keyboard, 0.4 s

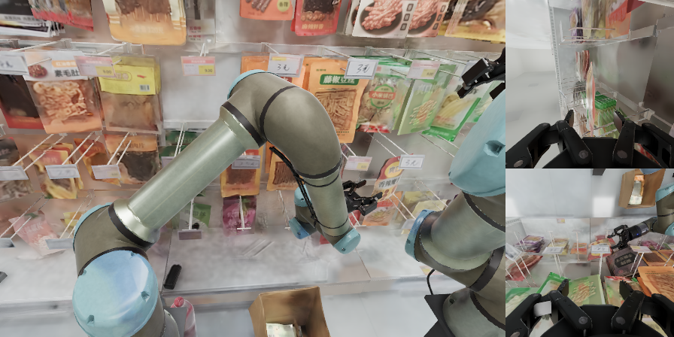R 580 211 675, -4 89 45, -100 0 -9, 88. L 455 581 750, 87 -26 41, -43 0 90, 71. Camera 1042, 3 57 82, 100 -6 0

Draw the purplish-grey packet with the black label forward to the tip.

L> a5 r4 s3 q1 z17
